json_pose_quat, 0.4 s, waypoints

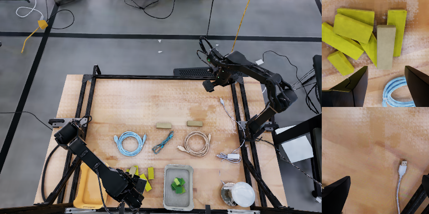R 227 -284 138, 1 0 -100, 44 -90 1, 80. L -228 154 97, 22 -4 -98, 29 96 2, 38. Camera -298 11 1043, 41 0 -91, 2 -100 1
{"right": {"position": [0.227, -0.284, 0.138], "rotation": [0.003, 0.974, 0.228, 0.004], "gripper": 0.080}, "left": {"position": [-0.228, 0.154, 0.097], "rotation": [0.110, 0.146, 0.983, -0.004], "gripper": 0.038}}

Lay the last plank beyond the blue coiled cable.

{"right": {"rotation": [0.003, 0.974, 0.227, 0.004]}, "left": {"position": [-0.215, 0.154, 0.033], "rotation": [0.110, 0.146, 0.983, -0.006]}}
